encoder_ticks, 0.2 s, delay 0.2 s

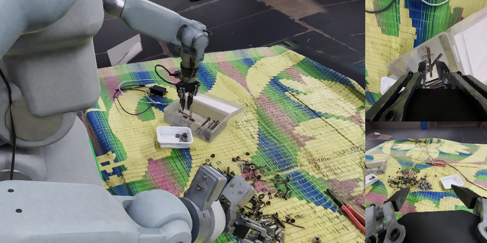R joints -121 49 42 115 33 -2 -7, 295 -318 234, 77 24 -59, 29 -96 -2, 101. L joints 31 -51 24 -62 -151 -22 -68, 437 341 55, -8 4 -100, 99 10 -7, 22. Camera -22 -692 809, 32 74 -59, 92 -40 0
667,2603,2528,3357,2418,2021,1963,101,2396,1466,2317,1348,330,1800,1274,22

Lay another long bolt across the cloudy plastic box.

667,2603,2528,3357,2418,2021,1963,101,2433,1452,2243,1358,352,1763,1267,23
